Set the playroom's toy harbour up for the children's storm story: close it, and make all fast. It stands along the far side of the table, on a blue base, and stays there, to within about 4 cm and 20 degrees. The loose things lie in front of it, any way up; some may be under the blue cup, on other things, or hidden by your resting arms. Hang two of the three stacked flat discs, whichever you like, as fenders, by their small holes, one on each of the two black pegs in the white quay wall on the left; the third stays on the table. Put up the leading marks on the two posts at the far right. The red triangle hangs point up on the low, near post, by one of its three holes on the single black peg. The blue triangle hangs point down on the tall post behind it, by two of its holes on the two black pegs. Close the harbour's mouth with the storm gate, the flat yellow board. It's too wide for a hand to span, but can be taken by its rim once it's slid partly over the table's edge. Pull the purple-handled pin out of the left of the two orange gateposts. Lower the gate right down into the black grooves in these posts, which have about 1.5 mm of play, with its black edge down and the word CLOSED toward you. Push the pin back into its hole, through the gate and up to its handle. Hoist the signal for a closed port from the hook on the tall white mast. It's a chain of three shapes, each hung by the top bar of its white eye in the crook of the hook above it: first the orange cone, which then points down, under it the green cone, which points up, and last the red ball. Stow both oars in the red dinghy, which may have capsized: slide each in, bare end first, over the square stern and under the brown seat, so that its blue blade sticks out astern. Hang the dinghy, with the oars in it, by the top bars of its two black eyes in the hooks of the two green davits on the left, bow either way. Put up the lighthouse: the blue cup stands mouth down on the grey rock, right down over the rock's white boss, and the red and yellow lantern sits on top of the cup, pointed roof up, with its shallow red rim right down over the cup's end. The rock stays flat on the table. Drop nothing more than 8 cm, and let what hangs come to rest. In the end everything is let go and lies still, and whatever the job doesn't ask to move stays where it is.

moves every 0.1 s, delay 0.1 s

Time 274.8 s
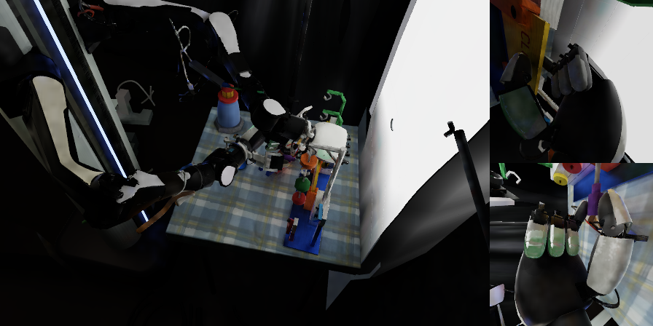C552 R527685398558581500474519405017 L549680388503596473598493483013

L501468502
L502464505
R504500506 L500464509
R508501510 L498465510
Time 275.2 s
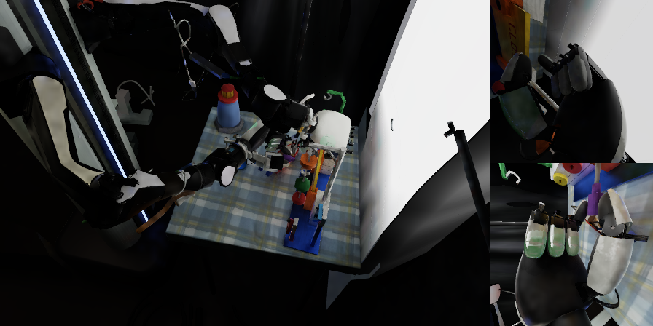C552 R527685398558581500474519405017 L549669388503596474598492483013

R507502510 L499475508
R507501511 L500479507
R506501510 L499481507
R506501508 L499483506
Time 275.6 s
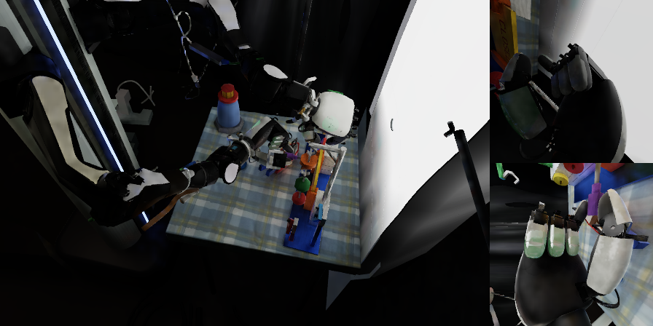C552 R530686401558581500474519405017 L549659391503596473598492483013

R505500507 L499484505
R504500506 L500487504
R506501505 L500494502
R507502505
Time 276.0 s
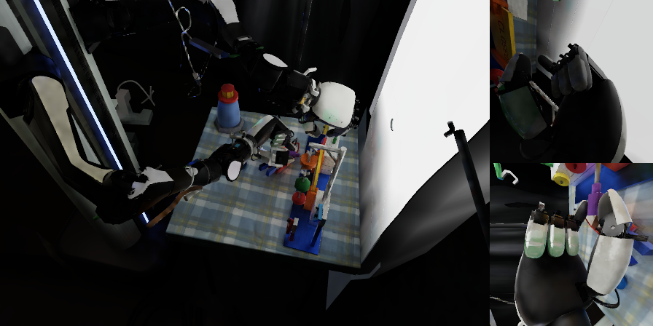C552 R531686403558581500474519405017 L549654393504596473598492483013

R506501504
R506500504
R506500503
R507500501
